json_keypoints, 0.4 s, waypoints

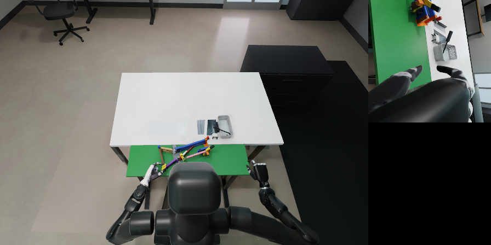R 314 -377 172, 76 39 -52, 61 -14 78, 24, tips 2 91 167, 2 134 185, -10 96 122, -27 101 119, -48 106 117. L 346 146 76, 24 -97 1, 97 24 0, 30, tips -5 101 164, -3 150 172, 7 110 114, 24 113 115, 42 111 114. Camera -88 40 1249, 56 -3 -83, -4 -100 1
{"right": {"points": [223.3, -423.8, 234.3, 301.2, -373.6, 155.0, 327.8, -379.9, 189.2], "thumb": [2.5, 90.8, 166.5], "index": [1.6, 134.4, 184.9], "middle": [-10.4, 95.9, 121.6], "ring": [-27.2, 101.2, 119.3], "little": [-47.8, 105.9, 117.5]}, "left": {"points": [316.9, 262.9, 74.9, 369.8, 152.4, 75.4, 321.7, 140.5, 75.6], "thumb": [-4.5, 101.0, 164.0], "index": [-3.2, 149.9, 172.4], "middle": [6.6, 109.7, 114.2], "ring": [24.3, 112.5, 115.4], "little": [42.3, 110.6, 113.6]}}

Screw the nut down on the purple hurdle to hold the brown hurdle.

{"right": {"points": [223.1, -423.8, 234.1, 300.5, -373.4, 154.0, 328.2, -380.0, 189.8], "thumb": [2.5, 90.9, 166.5], "index": [1.6, 133.9, 184.8]}, "left": {"points": [315.7, 263.4, 74.5, 382.3, 156.4, 74.1, 308.1, 137.6, 74.8], "thumb": [-5.0, 93.3, 165.8], "index": [-3.6, 157.6, 173.2]}}
